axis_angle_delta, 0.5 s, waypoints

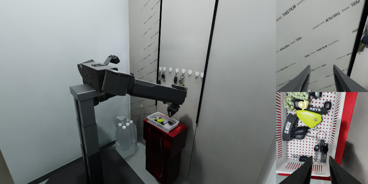R 651 -124 285, -3 23 -97, 98 18 1, 30. L 614 269 488, 100 6 -2, 6 -100 -1, 42. Base. Camera -209 -788 878, 57 74 -34, 79 -61 0

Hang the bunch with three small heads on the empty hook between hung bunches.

right position: -0.6 0.7 -6.0; rotation: -0.77 0.30 0.56 1.0; gripper: 3.1
left gripper: 4.4
base: 0.0 0.0 0.0
